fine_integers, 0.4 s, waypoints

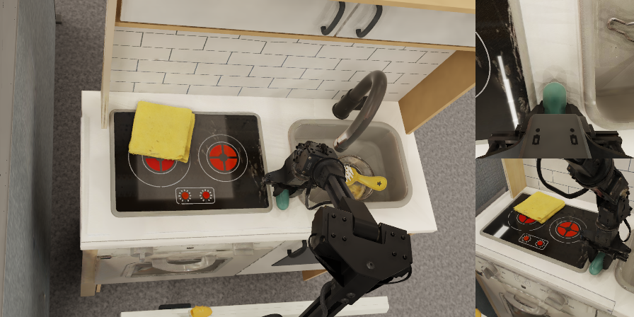R 277 -87 82, 1 0 -100, -9 -100 0, 23. Camera -6 249 914, 36 -27 -89, -8 -96 26
27709,-8679,8247,31354,-1340,140,2301

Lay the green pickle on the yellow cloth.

28318,-7139,11738,31415,-1047,-108,20
